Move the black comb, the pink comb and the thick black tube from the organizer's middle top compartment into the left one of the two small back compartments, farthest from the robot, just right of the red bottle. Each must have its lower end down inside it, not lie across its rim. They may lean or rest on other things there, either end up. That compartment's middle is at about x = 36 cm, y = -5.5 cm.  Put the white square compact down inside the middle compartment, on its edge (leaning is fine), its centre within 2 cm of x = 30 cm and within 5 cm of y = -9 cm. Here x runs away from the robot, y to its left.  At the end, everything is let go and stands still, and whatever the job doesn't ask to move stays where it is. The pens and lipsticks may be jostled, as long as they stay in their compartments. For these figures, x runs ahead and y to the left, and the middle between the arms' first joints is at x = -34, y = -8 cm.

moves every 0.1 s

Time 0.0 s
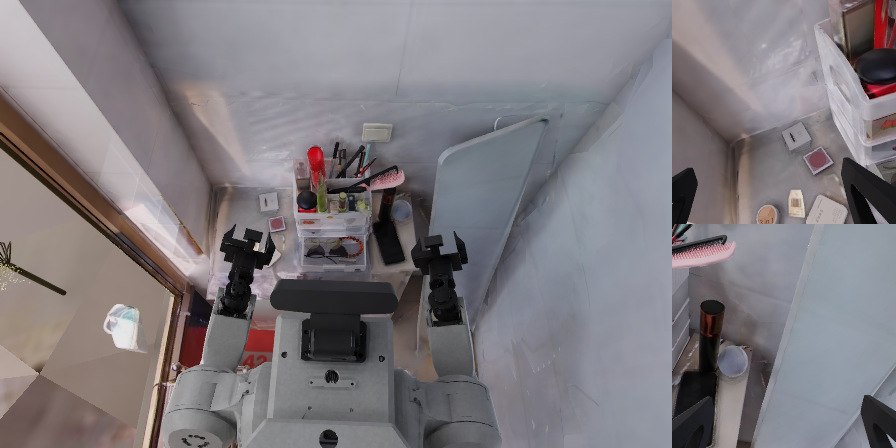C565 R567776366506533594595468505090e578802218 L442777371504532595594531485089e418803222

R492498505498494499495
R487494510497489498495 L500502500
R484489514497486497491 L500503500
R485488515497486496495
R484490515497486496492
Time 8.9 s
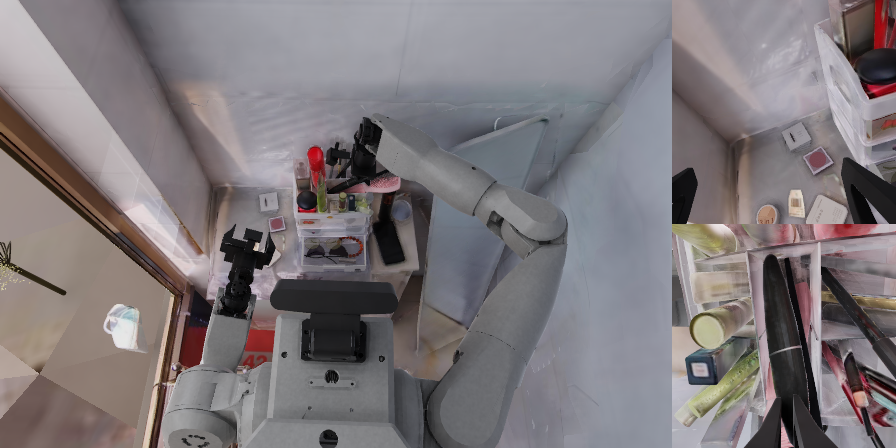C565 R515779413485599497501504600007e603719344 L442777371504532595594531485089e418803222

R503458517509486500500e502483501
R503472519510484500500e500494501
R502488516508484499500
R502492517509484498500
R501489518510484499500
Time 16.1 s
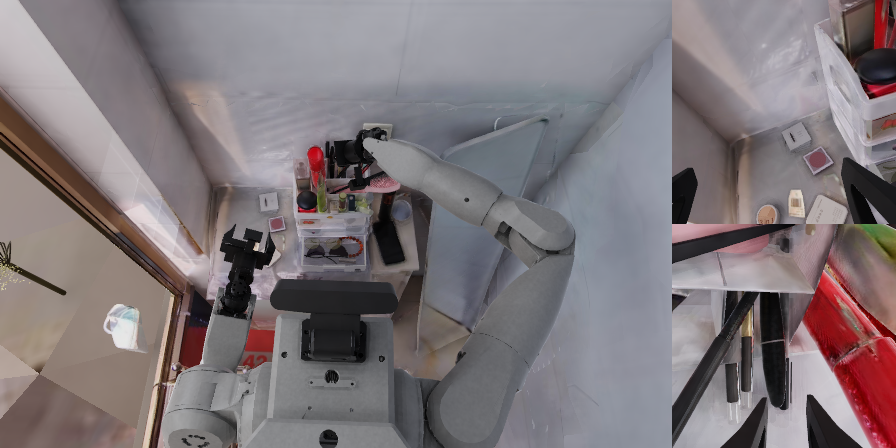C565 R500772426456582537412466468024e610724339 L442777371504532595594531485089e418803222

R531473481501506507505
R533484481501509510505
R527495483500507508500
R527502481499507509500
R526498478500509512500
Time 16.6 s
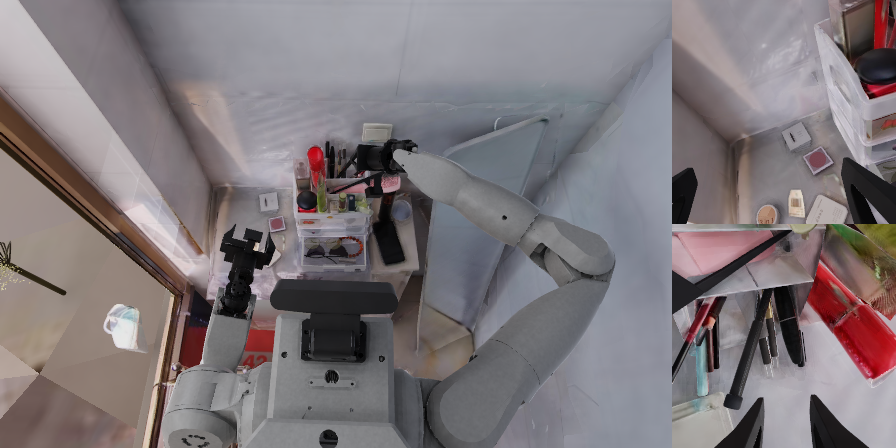C565 R513764418448573545414453478028e626723326 L442777371504532595594531485089e418803222

R520499481500506509500
R527499485500507509500
R527496483501509512500
R519497481500506509500
R527503483499508508500
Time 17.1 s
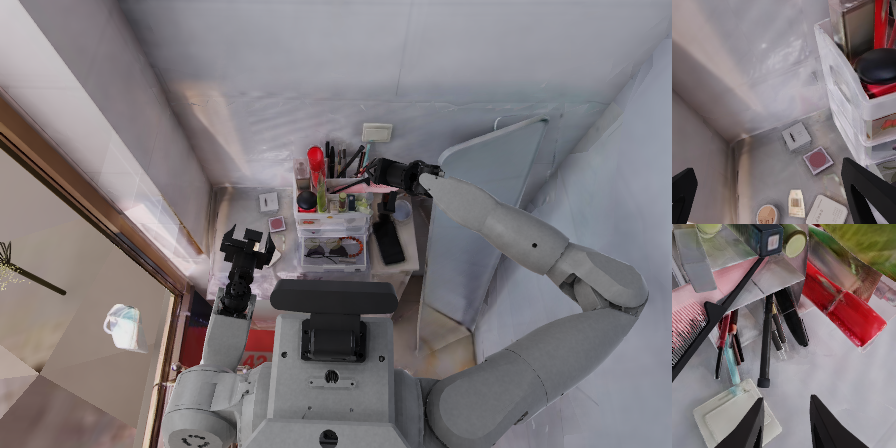C565 R522761409443563553421440485028e638725311 L442777371504532595594531485089e418803222

R527500483500510512500
R519502483500506509500e518508470
R526510487500507508506e517508468
R526512487500509512506
R519512487499506508500
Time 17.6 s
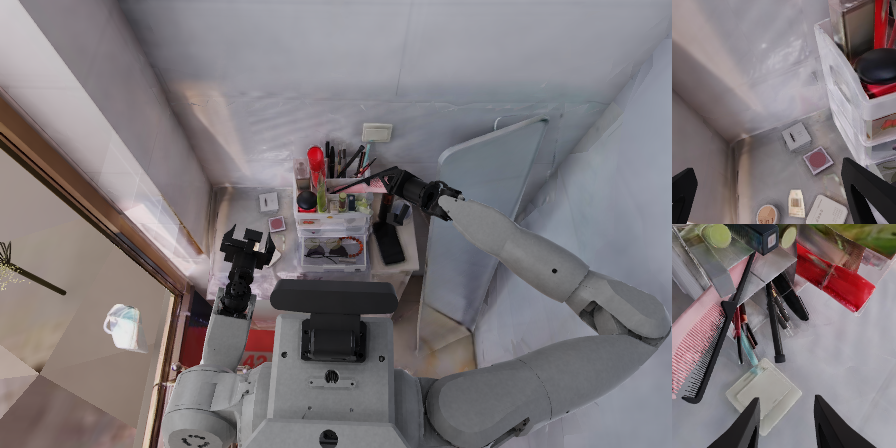C565 R533762401439549562434425494033e646728296 L442777371504532595594531485089e418803222

R521519493498506506510
R515515497501506508510
R515517496500506508506
R517517496499505505500
R512513497499504505508
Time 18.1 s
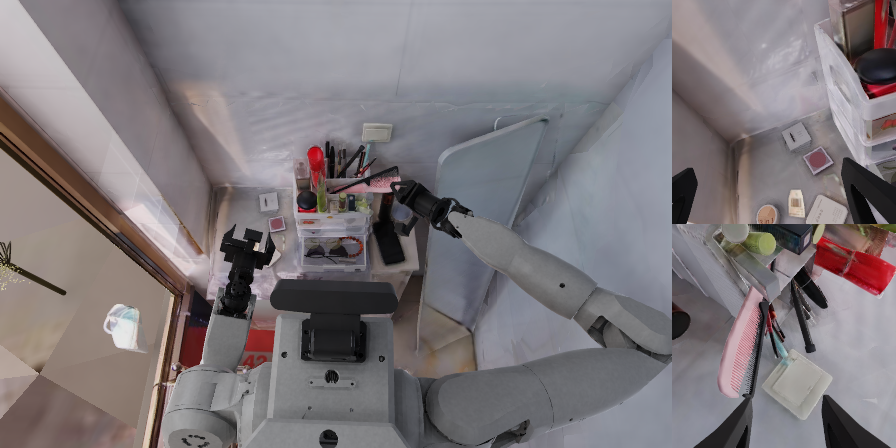C565 R540768400440542568442418499044e650729287 L442777371504532595594531485089e418803222

R509510498500503504508
R506509499500503503505
R506509499499502502500
R505508499499502502500
R506507499500502503500
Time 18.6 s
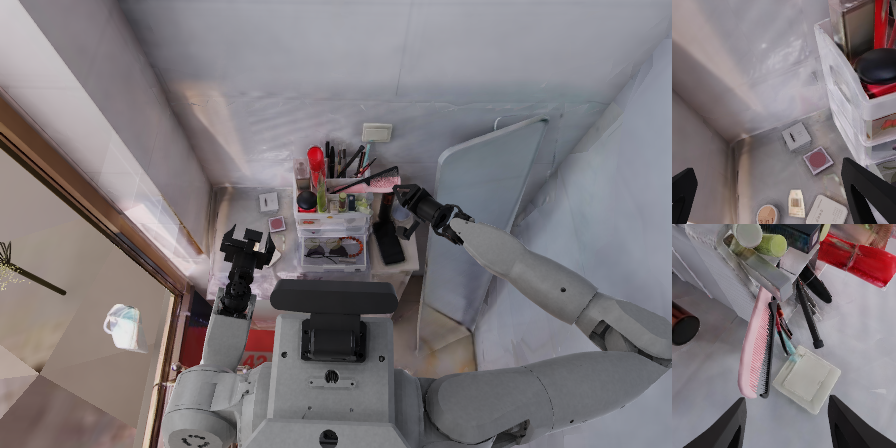C565 R542771399440538570447415500050e650730285 L442777371504532595594531485089e418803222

R507509499500502503500
R506508499
R503504500
hold
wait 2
R499508507499500503500
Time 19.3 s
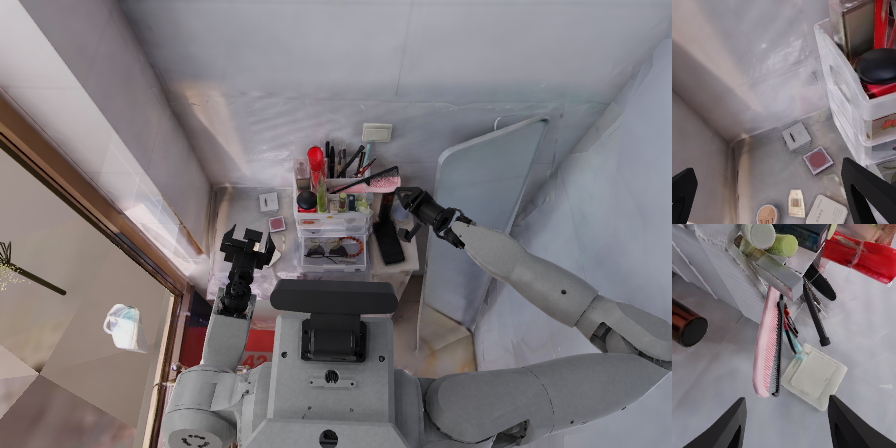C565 R544773399440537571449414501050e650730284 L442777371504532595594531485089e418803222

R498515514499499506500
R494522519498498506500
R486523519498497505500
R479517519499498503500
R476512519
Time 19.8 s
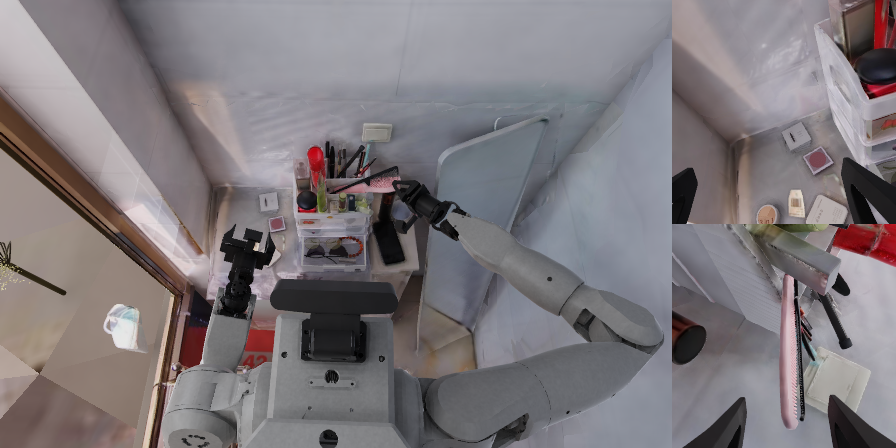C565 R541781409436533570456410501050e646736291 L442777371504532595594531485089e418803222

R482506511
R484505510
R487505511
R488506513
R486502508
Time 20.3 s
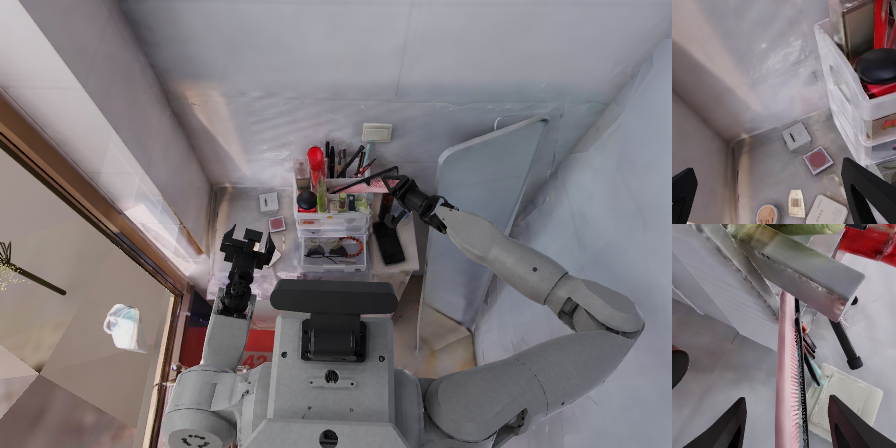C565 R536784414436533570456410502050e642740298 L442777371504532595594531485089e418803222

R488501507
R491501506
R493502507
R493502506
R492501506
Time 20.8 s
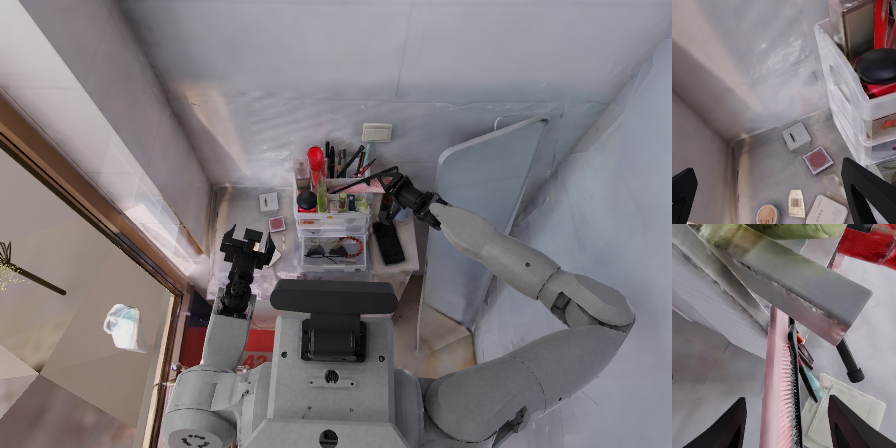C565 R532785417436533569456410502050e639742301 L442777371504532595594531485089e418803222

R492501505
R493501504
R496500502500500500460
R498500501500500500460
R499500500500500500465
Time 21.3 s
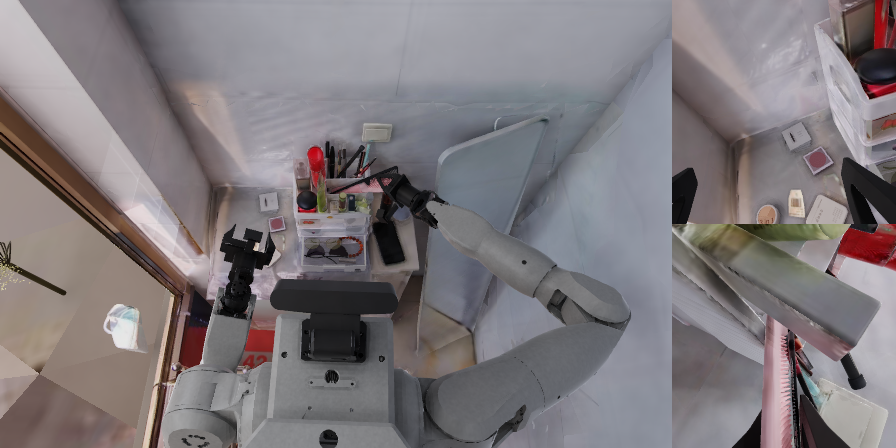C565 R530785418436532569456410501012e638742303 L442777371504532595594531485089e418803222

R499500500500500500485
R499501500499500500493
R499501500499500500493
R499501500500500500493e499505499
Re499505498
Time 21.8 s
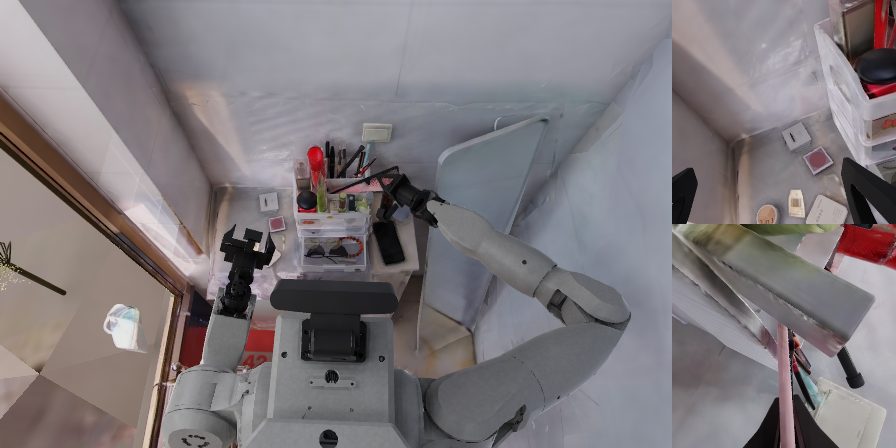C565 R530784418436533569456410501008e638742303 L442777371504532595594531485089e418803222

R498503498
R499500500
hold
R497486501500499494493
R494471502499498489493
R492454504500498484493
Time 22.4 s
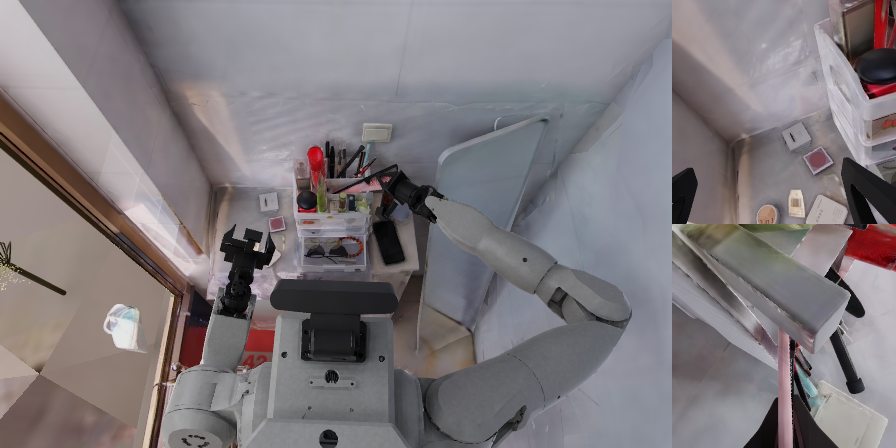C565 R530782418440543568446416505008e637740305 L442777371504532595594531485089e418803222

R488441504502497482493
R483437506502497481493
R480437508503496482493
R476444509503496482493e479482533
R476451510502497481493e473483535
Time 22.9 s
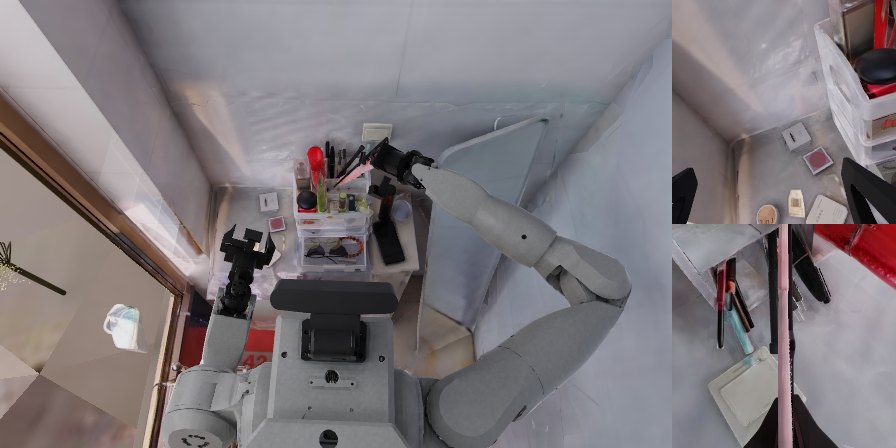C565 R523757421456562565420440504008e631728318 L442777371504532595594531485089e418803222

R472459511501496482493
R470465512500496481493
R470467515501497481493
R468469515501497481493
R468478513501496484493
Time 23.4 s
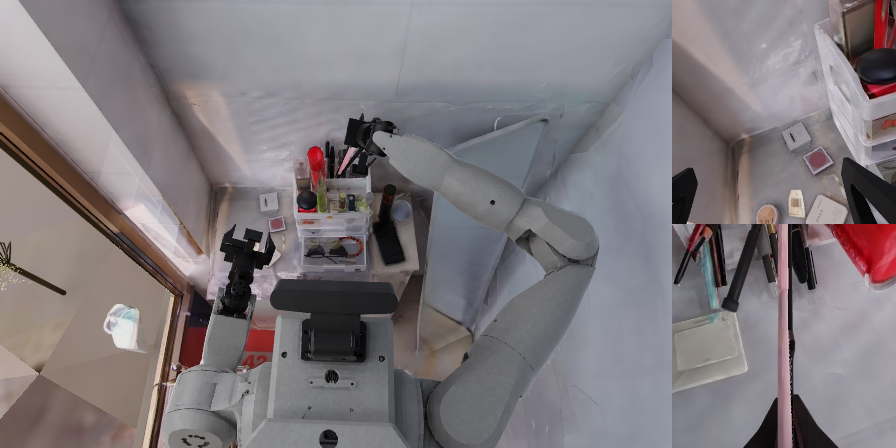C565 R512745427476575561405468502008e616718336 L442777371504532595594531485089e418803222

R472485511501497487493
R479490509501498489493
R488495506500499492493
R490496506501499495493
R493497506501499495493e486500507
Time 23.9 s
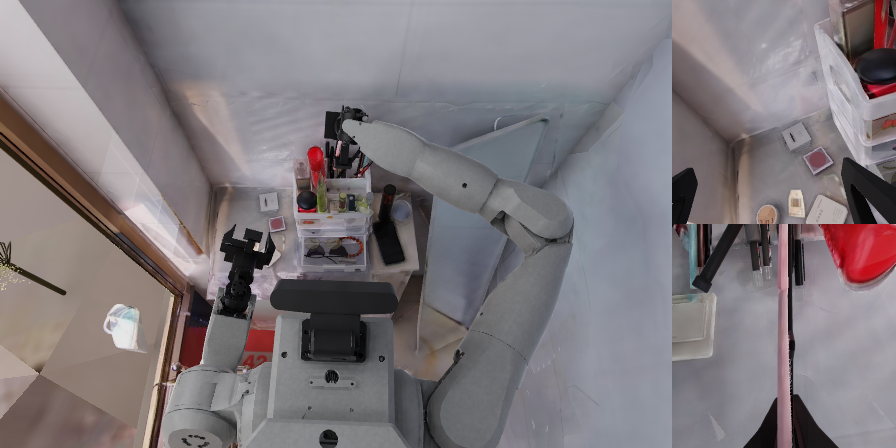C565 R502742431488579560401487499008e602712345 L442777371504532595594531485089e418803222

R494497506500499495493
R491498504500499496493
R492498503501499496493
R493497504501499496493
R494497504500500496493
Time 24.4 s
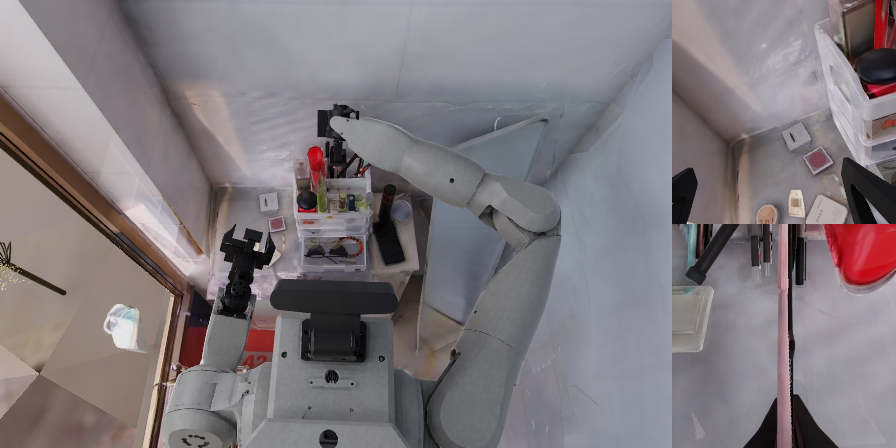C565 R499743433494580559400495498008e596712348 L442777371504532595594531485089e418803222

R496497504
R497496502
R500497501
R502497501
R502497501
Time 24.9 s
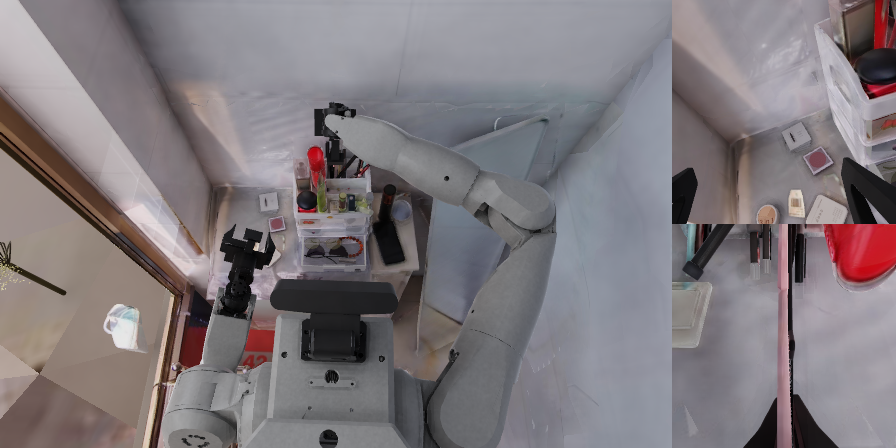C565 R498743434496580560400496498008e594711349 L442777371504532595594531485089e418803222

R502498501
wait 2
R500509503498499500493
R500518507495499500493
R500525508493500500493
R498528505492500501493
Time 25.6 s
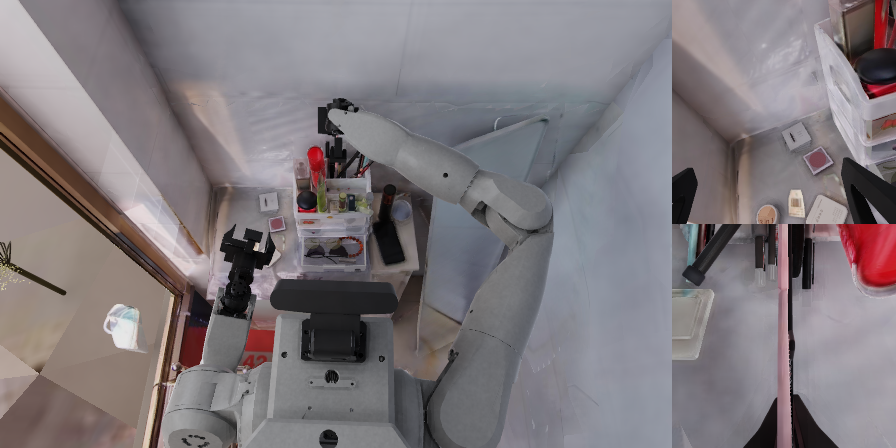C565 R499748437495584555400496498008e593713349 L442777371504532595594531485089e418803222

R496520500494499501493
R497517500495499500493
R498516502496500500493
R498516503496500500493
R498511500497500500493
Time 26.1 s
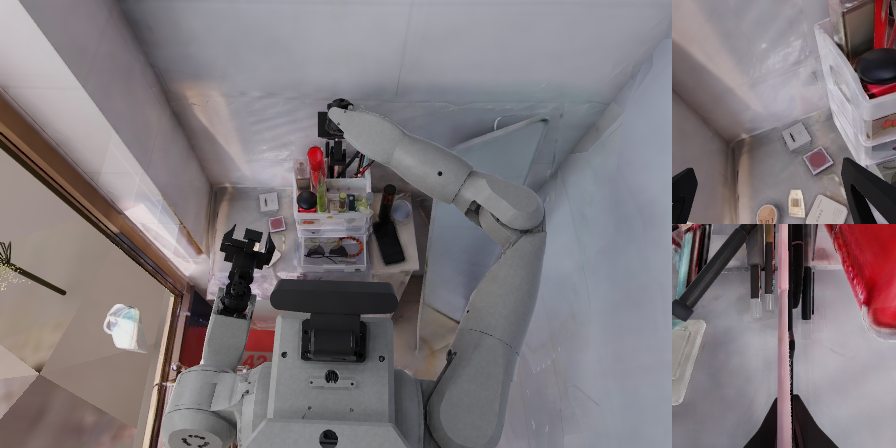C565 R499756438495588548400495498008e591716350 L442777371504532595594531485089e418803222

R498510500497499501493
R498509500497499501493
R499510501
R498509500498500500493
R497509500497500500493
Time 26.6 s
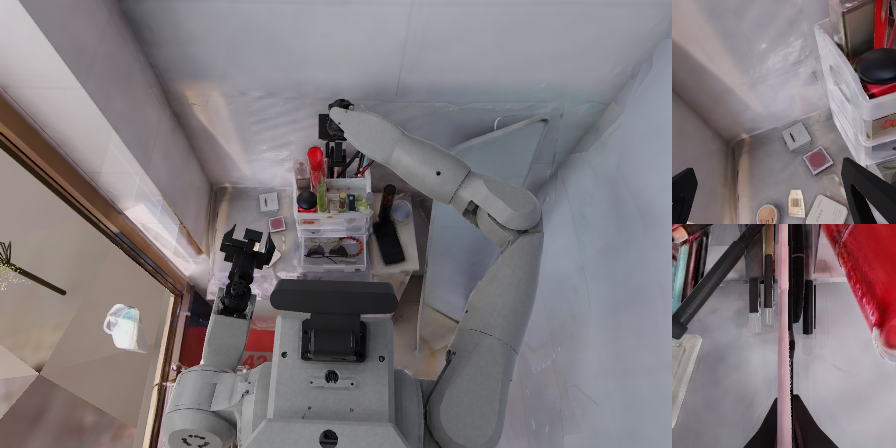C565 R499759438494589545400494497008e590717350 L442777371504532595594531485089e418803222

R498509500
R498507500
R499505499
R499503500
R499502500
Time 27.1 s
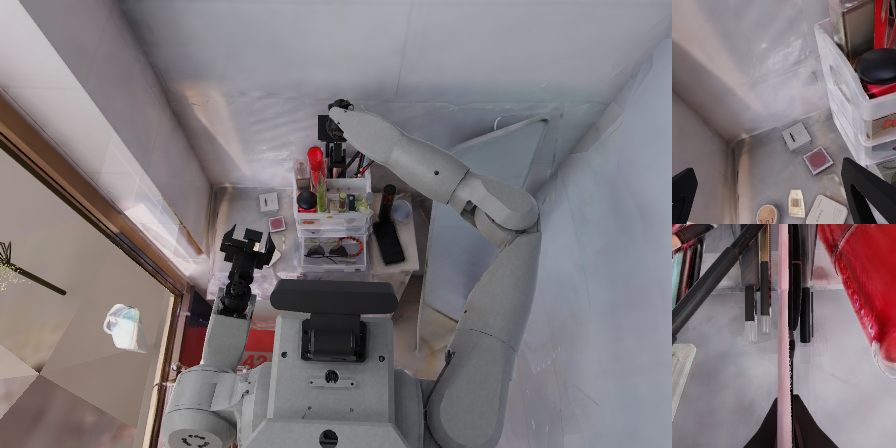C565 R498762438493590543400493497008e589718350 L442777371504532595594531485089e418803222

hold
hold
hold
hold
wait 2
R500500500499500500515
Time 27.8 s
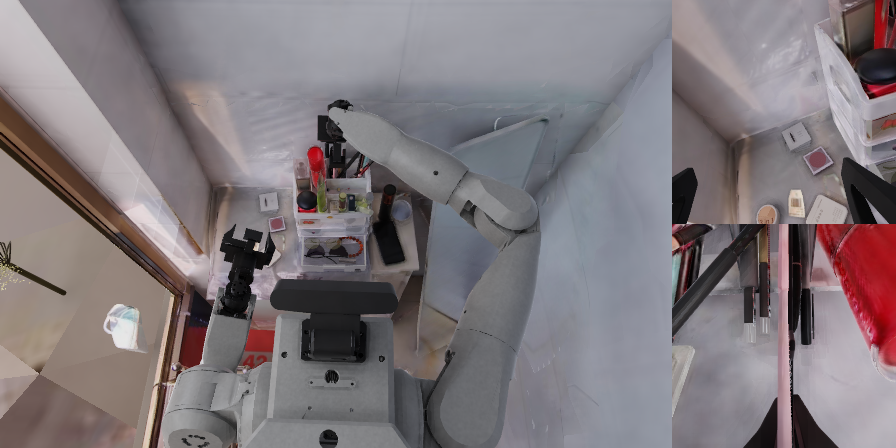C565 R498762438493590543400494497008e589718350 L442777371504532595594531485089e418803222

R500500500499500500515
R500500500500500500513
hold
hold
hold
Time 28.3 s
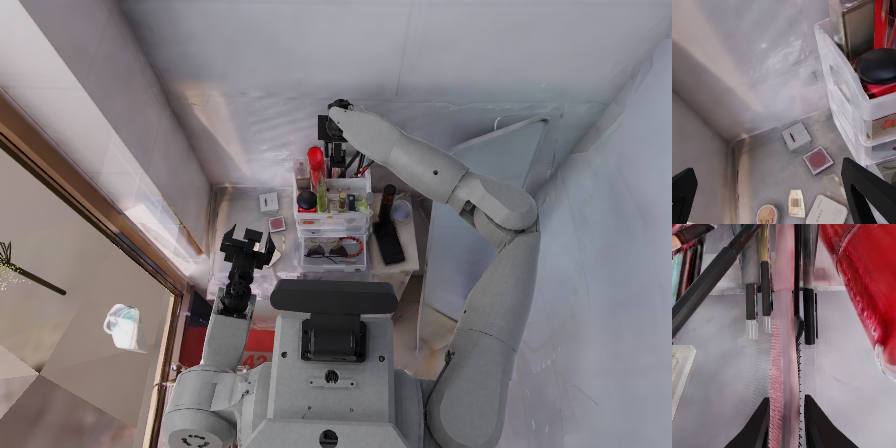C565 R498762438493590542400494497021e589718350 L442777371504532595594531485089e418803222

hold
hold
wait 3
R502488495 L497515499496504499500
R502476490 L494530499492509497500
R501481492 L493524499494506499500
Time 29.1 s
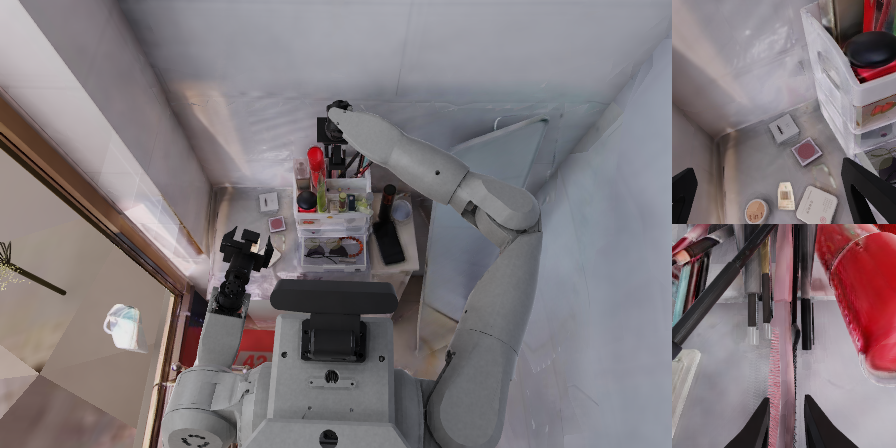C565 R498760435494591541400495496021e590717350 L441783371511538592594527478089e415802222

R505473493501500500507 L492525499494506500500
R507471488500500500507 L495530499493510498500
R508472487500500500505 L493533498492510497500
R516474487 L489534498492508499500
R524479484 L493534498492509498500
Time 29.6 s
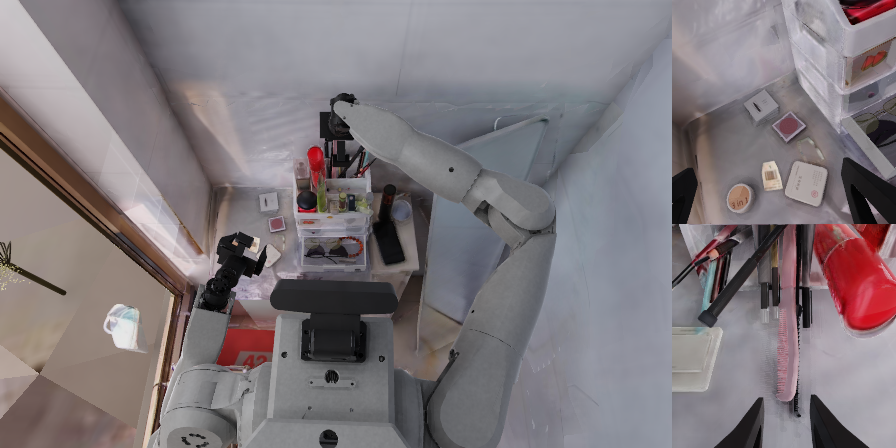C565 R501748429493591541400495496028e596712348 L438797371526548584590520461089e404798222

R529483484 L493532499492509498500
R534488486 L490532499491509499495
R535493485 L491530500492510498495
R537495484 L491531500492510498500
R525497491 L492518502496505499500
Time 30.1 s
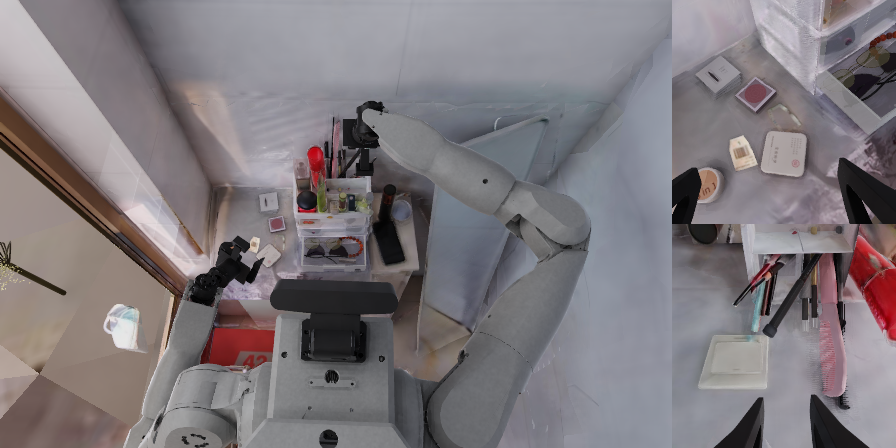C565 R516744420494591541400495497028e610710340 L435814370541558570582510444084e393793225

R524496491 L493518502496505499500
R526496487 L496524501495508498500
R533495482 L492533501493509498500
R527496492 L492519502496505500500
R526496492 L496517505497503500500
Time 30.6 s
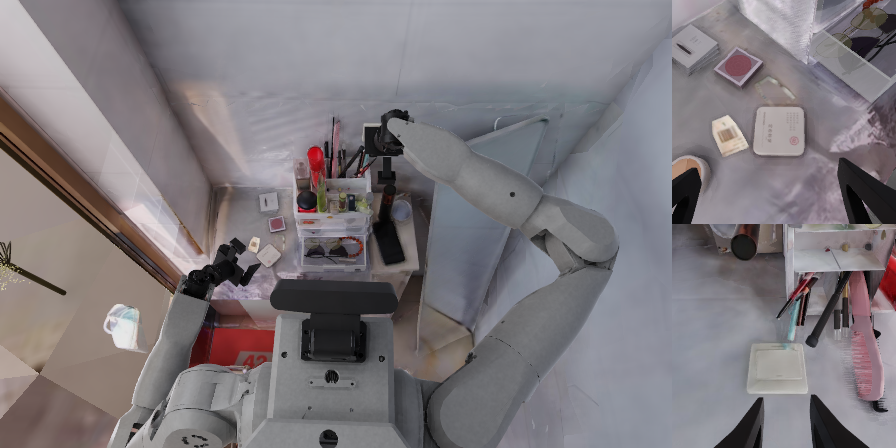C565 R528743414494591541400495498028e622710332 L432825370549563561576503435084e387791230

R527495487 L502523505497503499500
R533495482 L501532505497504498500
R540495485 L501527505
R537495486 L501519506
R530495487 L502513506
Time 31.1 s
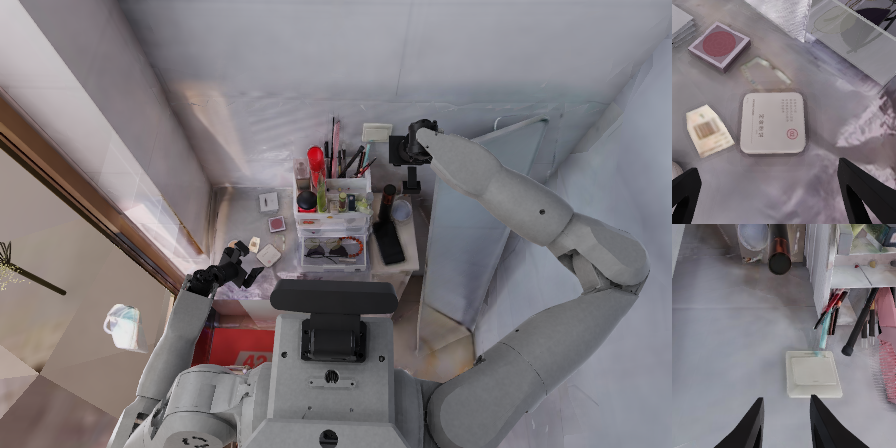C565 R542742407494591541400495497028e632709322 L433837371552564556574499432084e387792234

R522496489 L502510506
R518496492 L502506504
R515497493 L501502502
R513497494 L501499502
R510497495
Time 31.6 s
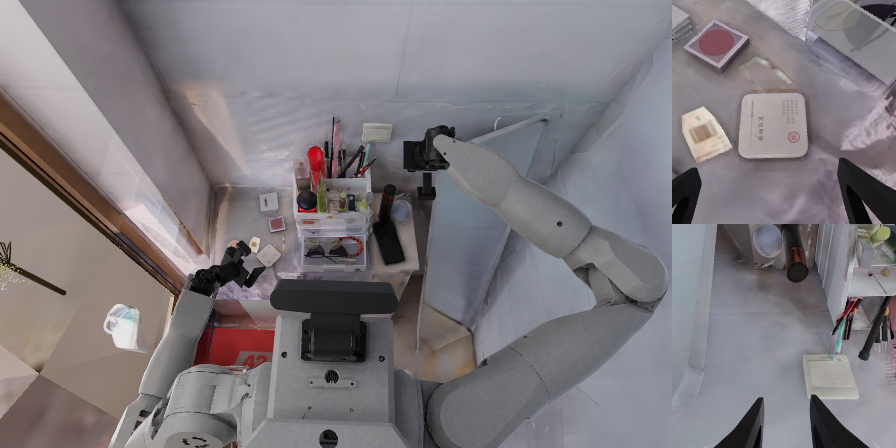C565 R550742402494591541400495497028e638709314 L434840373553564556573499432084e388793235

R508497496
R507497496
R507497496
R508497496
R506497497
